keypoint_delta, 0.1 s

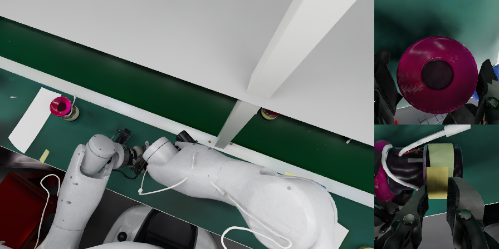R -69 840 74, -7 100 1, 70 6 -71, 19. L -119 882 119, 57 82 8, 64 -50 58, 81. Camera 919, 0 96 27, 100 0 0

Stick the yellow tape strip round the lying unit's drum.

R500500500503501497496500503 L500500500474520476526480524
